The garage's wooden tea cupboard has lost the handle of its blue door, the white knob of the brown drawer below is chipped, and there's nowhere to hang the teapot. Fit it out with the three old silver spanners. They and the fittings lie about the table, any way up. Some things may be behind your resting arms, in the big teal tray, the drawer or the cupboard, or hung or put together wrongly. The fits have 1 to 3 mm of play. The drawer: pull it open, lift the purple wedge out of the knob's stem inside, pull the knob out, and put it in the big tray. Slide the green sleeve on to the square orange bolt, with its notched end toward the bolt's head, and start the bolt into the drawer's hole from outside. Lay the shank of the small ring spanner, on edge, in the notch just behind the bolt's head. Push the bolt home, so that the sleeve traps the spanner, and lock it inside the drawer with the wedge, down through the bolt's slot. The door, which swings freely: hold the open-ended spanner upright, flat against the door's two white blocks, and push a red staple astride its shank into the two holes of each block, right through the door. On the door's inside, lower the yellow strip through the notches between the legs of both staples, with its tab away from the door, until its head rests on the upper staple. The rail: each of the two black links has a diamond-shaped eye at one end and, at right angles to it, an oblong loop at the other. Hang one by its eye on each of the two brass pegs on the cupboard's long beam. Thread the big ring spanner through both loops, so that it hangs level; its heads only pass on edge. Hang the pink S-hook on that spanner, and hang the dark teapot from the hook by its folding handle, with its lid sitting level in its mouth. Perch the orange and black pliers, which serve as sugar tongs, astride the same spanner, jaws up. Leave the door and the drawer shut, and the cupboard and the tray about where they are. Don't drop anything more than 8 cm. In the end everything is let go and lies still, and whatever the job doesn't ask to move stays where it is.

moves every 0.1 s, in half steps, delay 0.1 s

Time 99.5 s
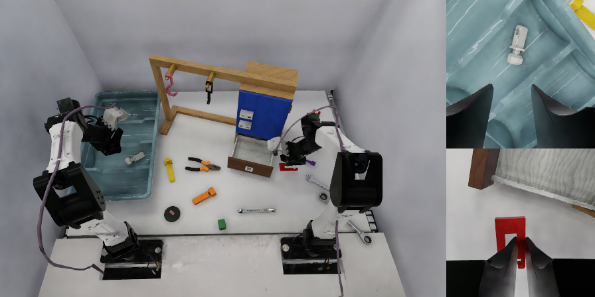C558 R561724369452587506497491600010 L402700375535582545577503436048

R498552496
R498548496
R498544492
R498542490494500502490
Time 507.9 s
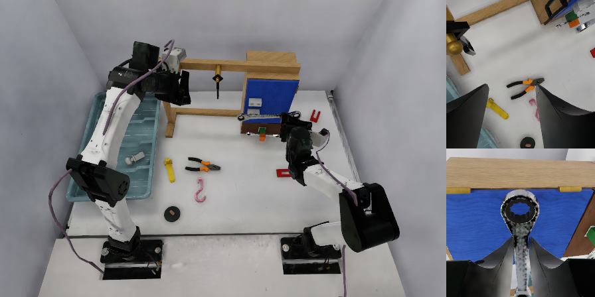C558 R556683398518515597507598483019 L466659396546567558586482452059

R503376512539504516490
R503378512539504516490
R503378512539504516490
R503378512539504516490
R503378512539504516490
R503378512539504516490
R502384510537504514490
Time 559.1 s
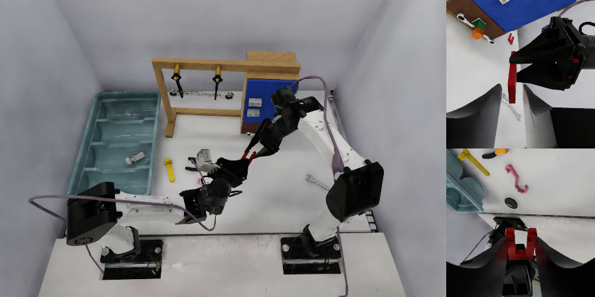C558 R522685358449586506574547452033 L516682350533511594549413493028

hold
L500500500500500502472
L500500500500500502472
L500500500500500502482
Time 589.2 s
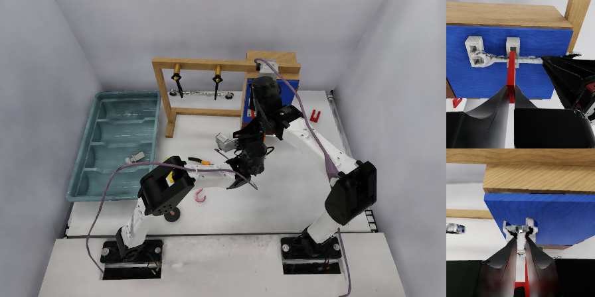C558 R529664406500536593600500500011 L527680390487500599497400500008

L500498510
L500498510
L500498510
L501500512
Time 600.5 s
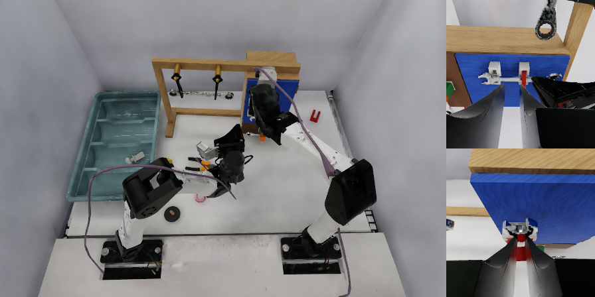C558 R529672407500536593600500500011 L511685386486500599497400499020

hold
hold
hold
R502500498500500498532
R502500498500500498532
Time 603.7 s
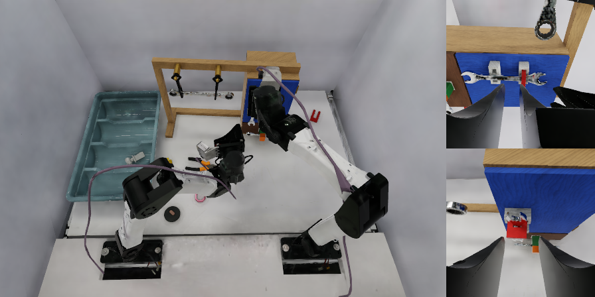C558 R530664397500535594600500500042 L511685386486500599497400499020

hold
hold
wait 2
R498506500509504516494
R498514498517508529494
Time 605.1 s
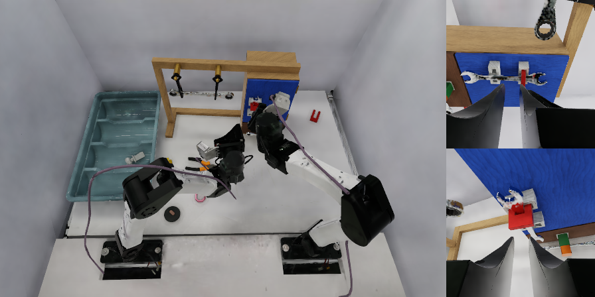C558 R529677396501518598593536492017 L511685386486500599497400499020

R504490494541514560491
R506496498539514556495
R506500498530512543500
R506500500524510535500
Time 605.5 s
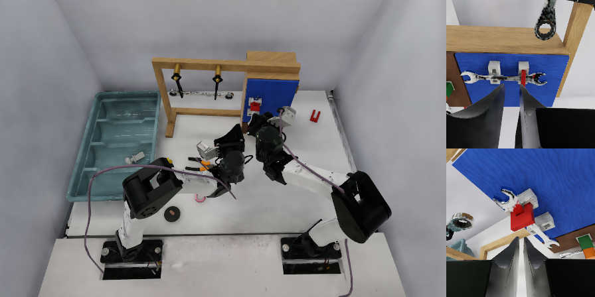C558 R529678395505503600581559494005 L511685386486500599497400499020

R508496502521508529500
R508496506517504521500
R508506508511502514500
R508508510504500506500
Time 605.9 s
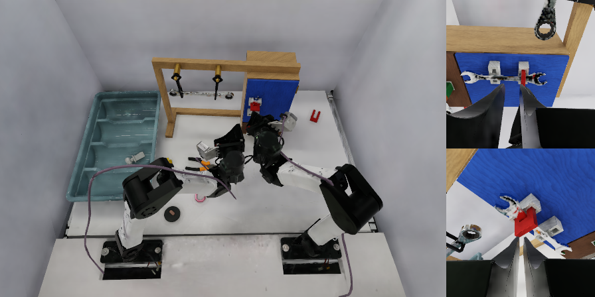C558 R528677397510494599572569497005 L511685386486500599497400499020

R510508506
R508508504
R510504502
R510504502
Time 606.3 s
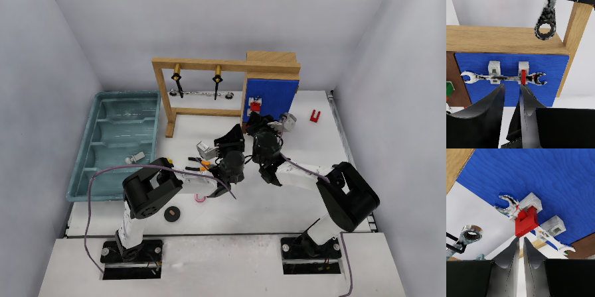C558 R528677397510494599570571498005 L511685386486500599497400499020

R508504502
R508504500
R508504500
R508504500
R508504500
R508504500
R508506500
R504508498
R500508498
R498510496
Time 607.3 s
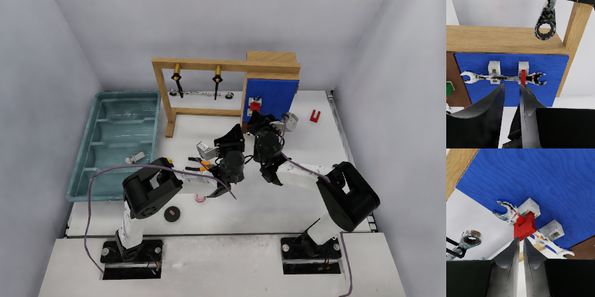C558 R529677398511492599570572498005 L511685386486500599497400499020

R498510496
R498512496
R498510496
R498510496
R498512496
R498512496
R498512496
R500512496
R500512496
R498510498
R498508498
R500506498
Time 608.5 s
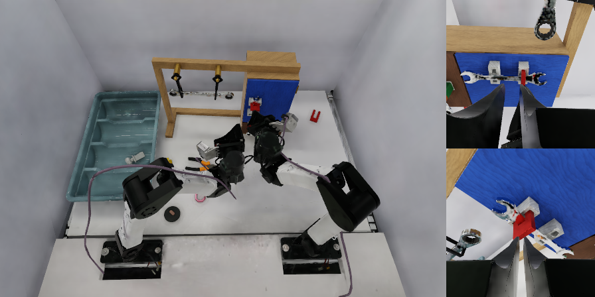C558 R529677398510493599570571498005 L511685386486500599497400499020

R500506504
R500508510
R501508514
R499508518
R497500520
R495492522
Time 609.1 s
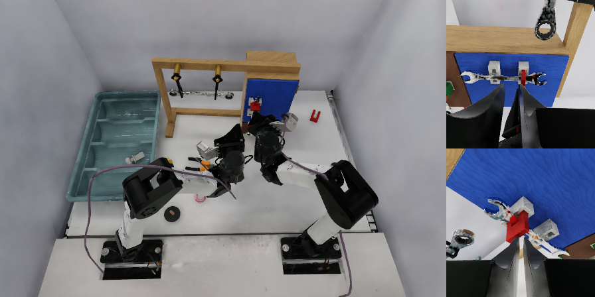C558 R530680399511494599571570497005 L511685386486500599497400499020

R495486518
R493482514
R492482508
R492480508
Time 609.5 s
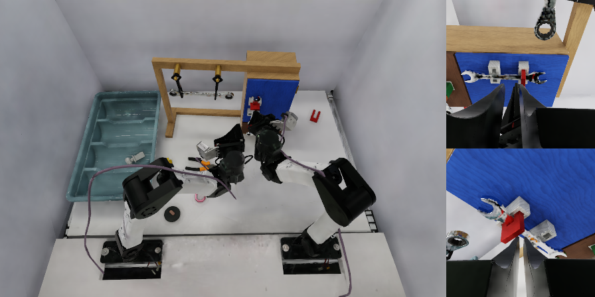C558 R530681401510495599571570496005 L511685386486500599497400499020

R492480508
R492480508
R492480508
R492480508
R494480506
R494478506506498504500
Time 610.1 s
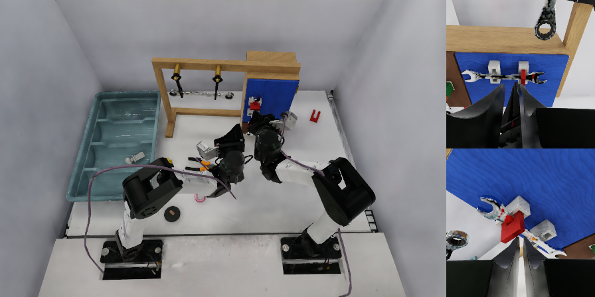C558 R530681401510495599572570496005 L511685386486500599497400499020

R496478504506500504500
R496478504506500504500
R498478502506500504500
R500482500506500504500
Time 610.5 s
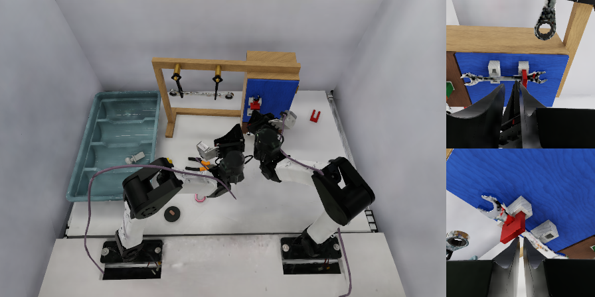C558 R530681402510496599572570496005 L511685386486500599497400499020

R500482500506500504500
R498480506506500504500
R498478510506500504500
R498478510506500504500
R500476508506500506500
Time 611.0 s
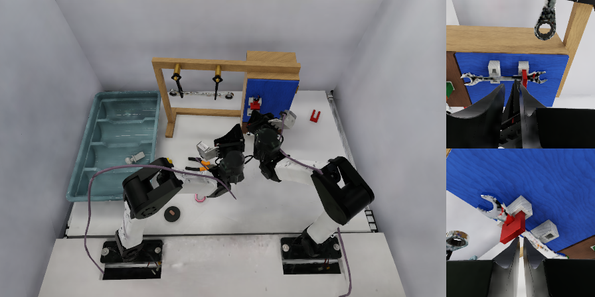C558 R529681402510496599572569496005 L511685386486500599497400499020

R502476504506500506500
R502476504508500506500
R502476504508500506500
R502474504508500506500
R502474502508500506500
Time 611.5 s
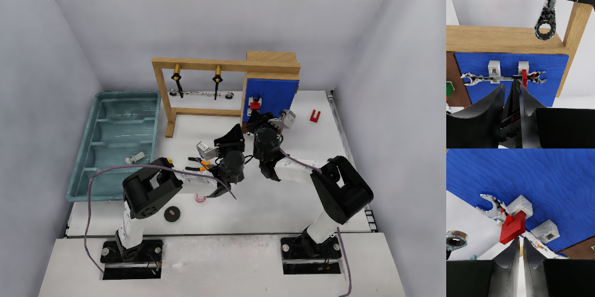C558 R529681403509496600572569496005 L511685386486500599497400499020

R502474502508500506500
R504474502508502506500
R504474502508502506500
R504474502508502506500
R502474502508502506500
R504474502508502506500
R504474502508502506500
R502476502508502506500
R502474502508502506500
R502476502508502506500
R504476502508502506500
R502474502508502506500
R502474502508502506500
R502474502508502506500
R504474502508502506500
R502476502508502506500
R502476502508500506500
R502476502508502506500
R504474508508502506500
R505474512506502506500
R505474512506502506500
R504474510508500506500
R506472508508500506500
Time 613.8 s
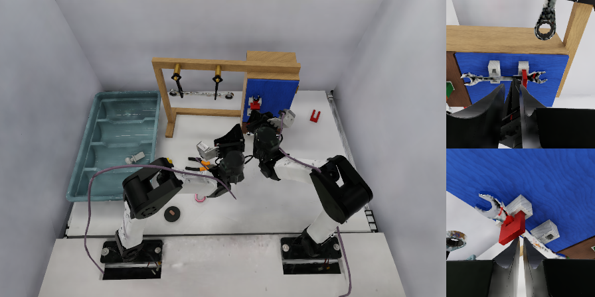C558 R529682403509497600572569496005 L511685386486500599497400499020

R506472508508502506500
R506470506508502506500
R506470506508502506500
R506470506508502506500
R506470506508502506500
R506470506508502506500
R506470506508502506500
R506470510508502506500
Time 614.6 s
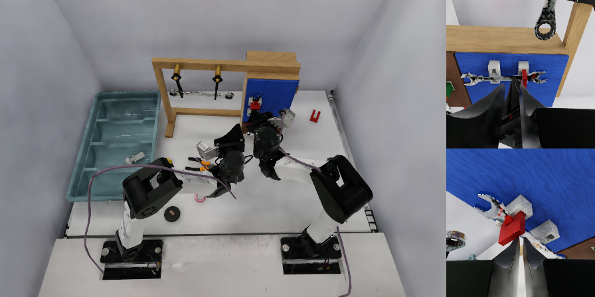C558 R529682403508497600573569496005 L511685386486500599497400499020

R507470512508502506500
R507470512510502508500
R507468512510502508500
R506468510510504508500
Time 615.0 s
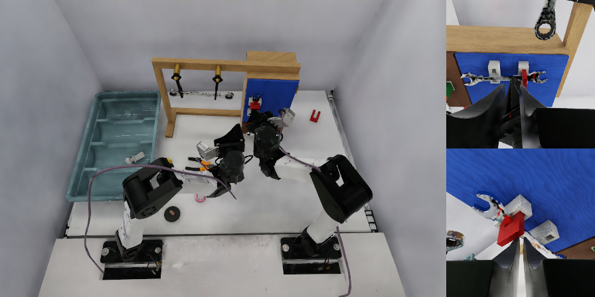C558 R529682404508498600573568496004 L511685386486500599497400499020

R506466508510504508500
R506466506510504508500
R506466506510502508500
R506466506510502508500
R506466506510502508500
R506474504508502506500
R504484500506502506500
R502492498504502504500
R502502496502502502500
R501506476
R498510456500500500500
R505516430498500498500
R516522409496502496500
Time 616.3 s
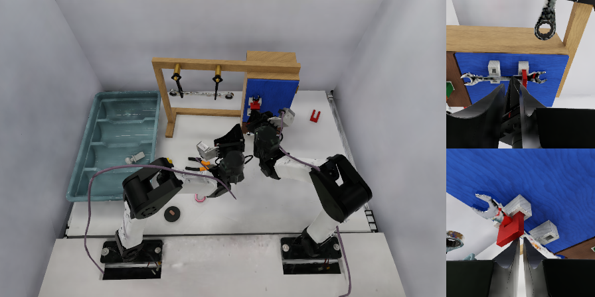C558 R529682403508497600573569496004 L511685386486500599497400499020

R543544426487506487517
R566570457479512477517
R577598482471514469513
R588616492466514464517
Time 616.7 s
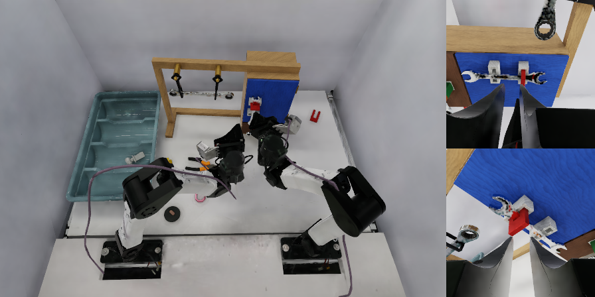C558 R533678396509493599571570498021 L511685386486500599497400499020

R588622492462512460516
R586620492462510460512
R582618494462506460516
R580620494462506460516
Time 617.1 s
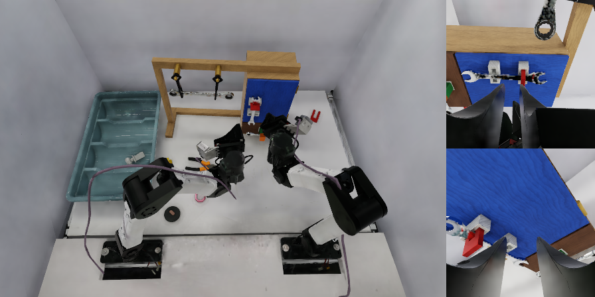C558 R547685399520498598576563486039 L511685386486500599497400499020

R578626494460506460511
R576628498460504462515
R574622501462504464514
R574612503466504466510
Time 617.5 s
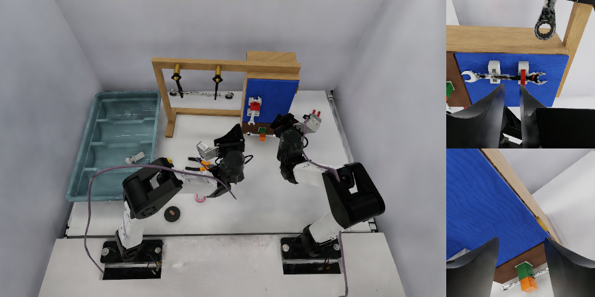C558 R561692403527504596582552475061 L511685386486500599497400499020

R570604507468504465500
R569596511470504467500
R569586515472502467500
R567572525477502469500
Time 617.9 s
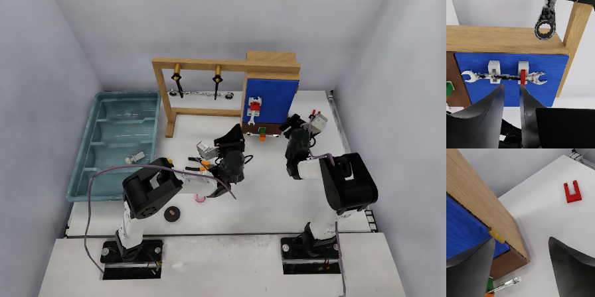C558 R574703406533509594586539466066 L511685386486500599497400499020

R564564531481502469500
R560562533481502469500
R558564535480500467500
R558564537480500467500
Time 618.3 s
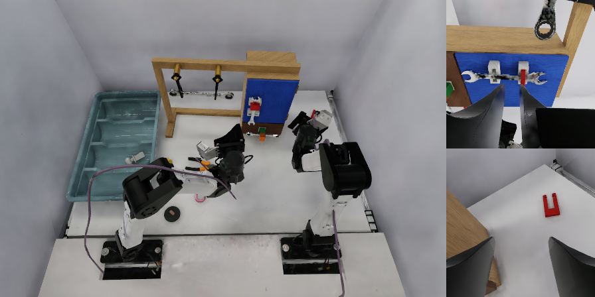C558 R586708414538509592588527461066 L511685386486500599497400499020

R554560538481500469500
R548560538481500469500
R540558532481498473500
R531558527481498475500
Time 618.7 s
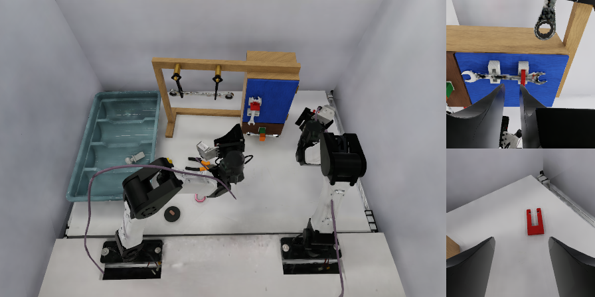C558 R597712422542506591589515458066 L511685386486500599497400499020

R525558519481498479500
R512552507481496483500
R504554504483496489500
R500554500484496493500
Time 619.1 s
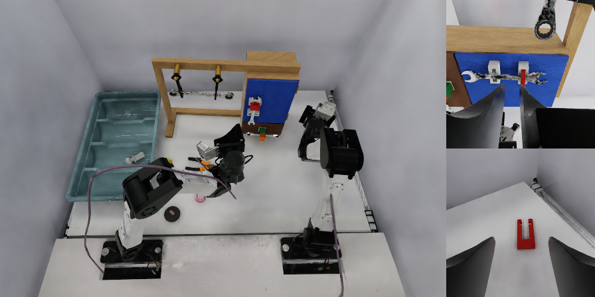C558 R602715428543504590590507457066 L511685386486500599497400499020

R498558500484496495500
R498560498482498495500
R496560496484498495500
R496558498484498495500
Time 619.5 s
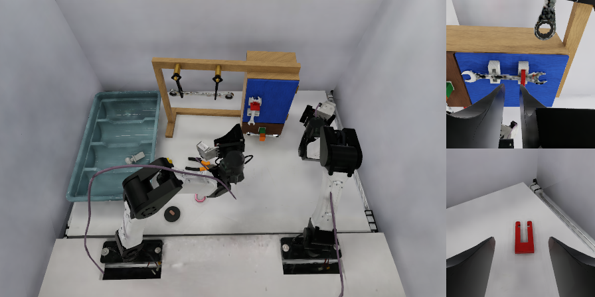C558 R604717430543503590590505457066 L511685386486500599497400499020

R496558496484498497500
R496554492484498497500
R493548488484498497500
R491546486484498497500
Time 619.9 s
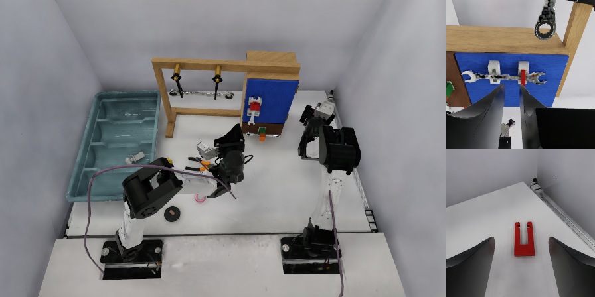C558 R604718432543503590590505457066 L511685386486500599497400499020

R489546486484498497500
R489546486484498497500
R489548484484498499500
R489548484484498499500
R491548484484498499500
R489548484484498499500
R489548484484498499500
R489548484482498499500
R489548484482498499500
R489548484482498499500
R489548484482498499500
R489548484482498499500
R491548484482498499500
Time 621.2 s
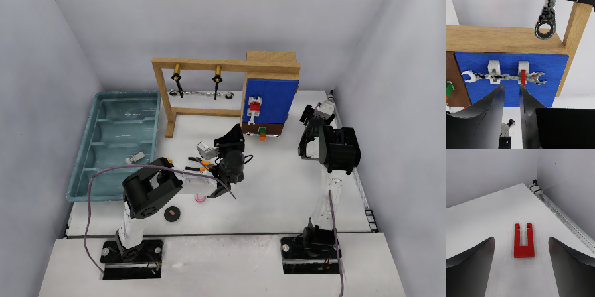C558 R605718432543502590590504457066 L511685386486500599497400499020

R491546484484498499500
R495540484486498499500
R495532486490498498500
R495528486490498500500
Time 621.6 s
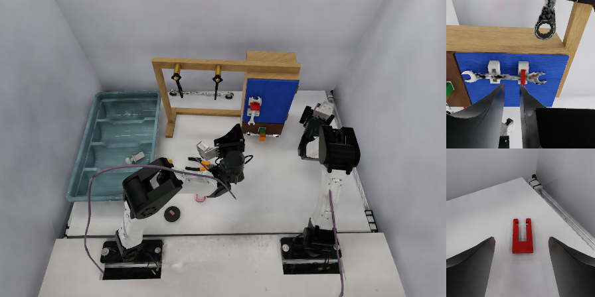C558 R605721432543505590590502457066 L511685386486500599497400499020

R495528486492498500500
R495528486492500500500
R495528486492500500500
R495526486492500500500
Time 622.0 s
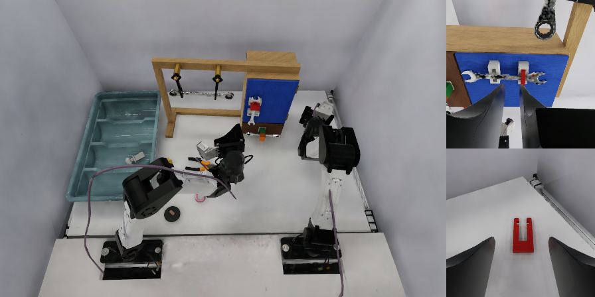C558 R604721432542505590591502458066 L511685386486500599497400499020

R497526486492500500500
R497524486492500500500
R495524486492500500500
R500536496492500500491
R504546502494500500491
R508552508494500500494
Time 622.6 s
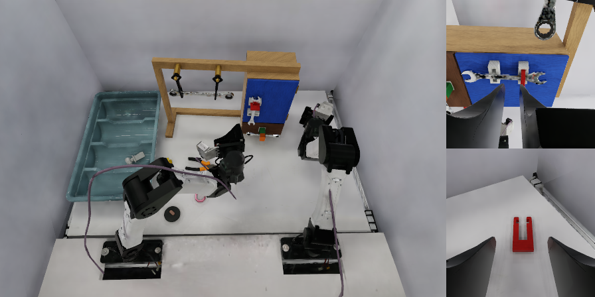C558 R604723432542506590591502458061 L511685386486500599497400499020

R507536514
R507512518
R509498518506498498500
R509500518506498498500
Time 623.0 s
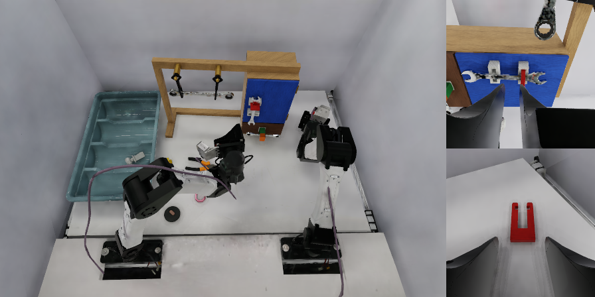C558 R605730433542510590591500458057 L511685386486500599497400499020

R507506514
R507508514
R505502512
R504496510
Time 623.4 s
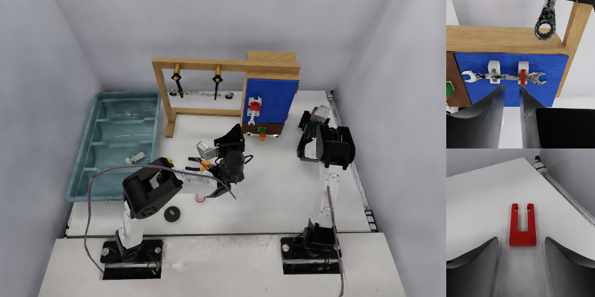C558 R606732435541510591591500459057 L511685386486500599497400499020

R504492506
R504492504
R502490504
R502490504
R502492502
R502492502
R502492502
R502492502
R502492502
R502494502
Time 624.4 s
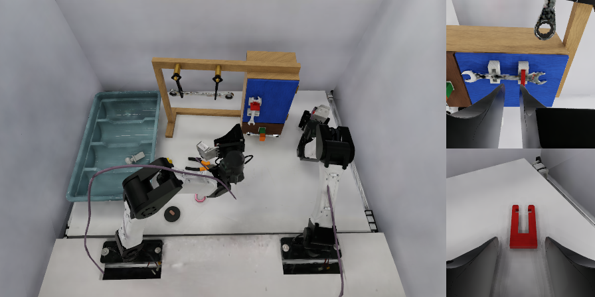C558 R606732436541509591591500459057 L511685386486500599497400499020

R502496502
hold
hold
R502502504
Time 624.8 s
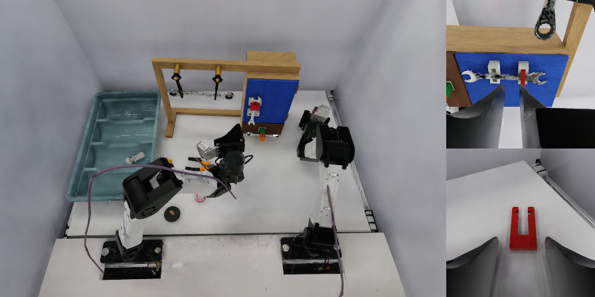C558 R606732436541508591591501459057 L511685386486500599497400499020

R504506508
R507510512
R504510508
R504512508
R504512508
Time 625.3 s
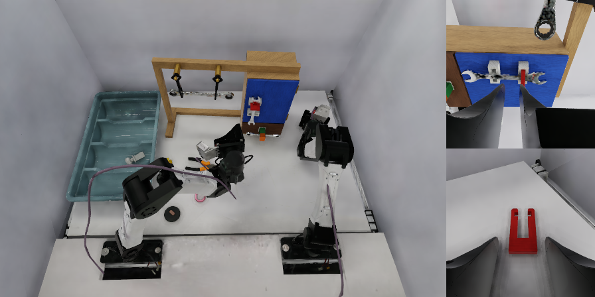C558 R607733437541508591591501459057 L511685386486500599497400499020

R502510510
R502508506
R500506500
R500506498
